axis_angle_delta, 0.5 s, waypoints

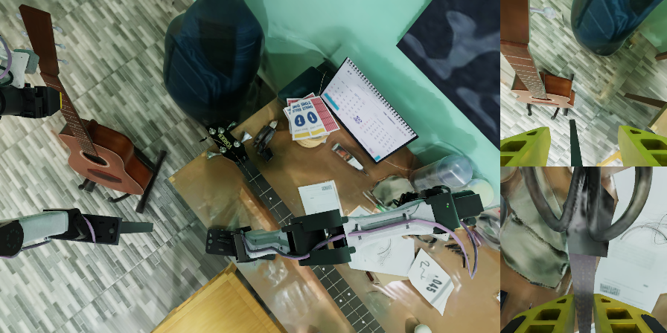R 121 -637 121, 0 -13 -99, -96 28 -4, 12. L 286 230 293, 40 -14 -90, -5 -99 14, 48. Camera 53 -250 1044, 17 2 -99, 10 -99 0

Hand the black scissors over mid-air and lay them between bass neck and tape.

right position: 8.7 13.7 7.9; rotation: 0.10 -0.92 0.39 37.8; gripper: 0.0
left position: 2.8 -14.8 -1.0; rotation: -0.90 0.36 -0.23 32.4; gripper: 4.7
